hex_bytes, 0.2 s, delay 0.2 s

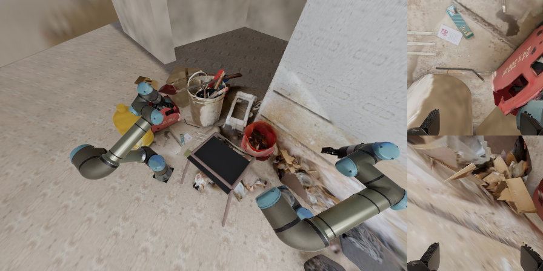R 780 749 412, 16 88 44, -93 -1 37, 88. L -285 733 823, 18 87 46, -94 1 34, 88. Camera 1163, 0 80 60, 100 0 0

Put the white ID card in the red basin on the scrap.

80080080080080080000090466E9F880BA3972E000
